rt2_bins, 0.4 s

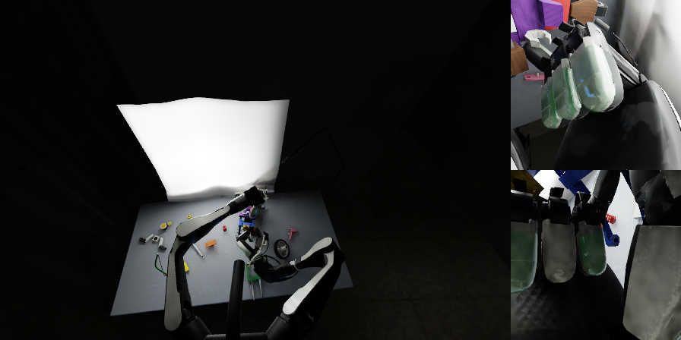R 391 -51 168, 79 -22 -56, -29 -96 -3, 16, tips 44 91 63, 48 53 71, 19 76 -1, 32 72 -13, 47 73 -29. L 442 -49 235, -47 6 -88, 84 -26 -47, 23, tips 15 -95 65, 20 -49 71, 9 -76 -4, 27 -74 -14, 44 -77 -30. Camera -43 -41 1200, 63 -2 -78, -2 -100 1

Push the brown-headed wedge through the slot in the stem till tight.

0 128 128 128 128 127 128 193 128 128 128 128 128 128 128 128 128 128 128 128 128 128 128 128 129 128 129 128 129 175 128 128 128 128 128 128 128 128 128 128 128 128 128 128 128
